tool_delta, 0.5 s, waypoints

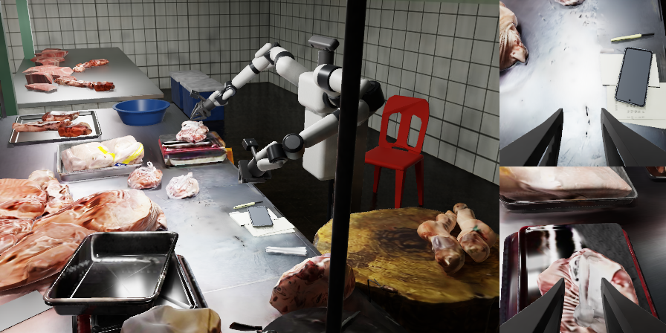R -285 613 2394, -78 62 7, -8 -21 97, 35. L -15 606 1523, -39 70 60, 90 14 41, 36. Camera 831, 0 34 94, 100 0 0

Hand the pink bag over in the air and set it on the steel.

R503506486500499500501 L500500500
